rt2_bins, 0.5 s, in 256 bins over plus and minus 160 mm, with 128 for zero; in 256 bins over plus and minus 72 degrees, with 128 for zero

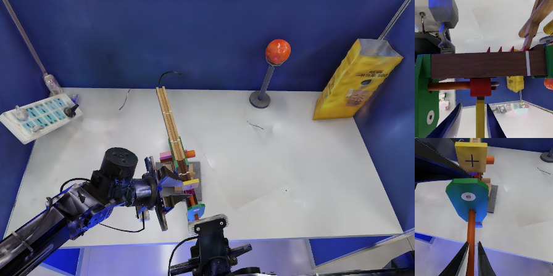R 152 -42 212, 79 19 -59, 23 -97 -1, 8. L 250 -5 237, 22 -84 -50, 97 23 4, 23. Camera -2 9 853, 54 -10 -84, -6 -99 8

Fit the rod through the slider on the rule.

0 129 128 129 108 124 128 255 129 128 128 128 128 128 184
